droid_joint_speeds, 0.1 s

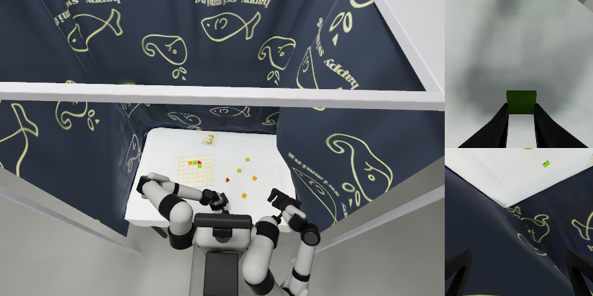R joints -161 162 -125 -141 -47 -69 -69, 195 -261 319, 75 -2 -66, 33 88 35, 89. L joints -58 39 -105 -120 -38 28 -57, 234 35 12, 1 0 -100, -50 87 -1, 24. Camera -189 -9 1337, 53 2 -85, 3 -100 -1

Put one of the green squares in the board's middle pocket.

[0.00, 0.00, 0.00, 0.00, 0.00, 0.00, 0.00, 0.01, -0.17, 0.10, 0.02, -0.25, 0.06, 0.02, -0.07, 0.80]
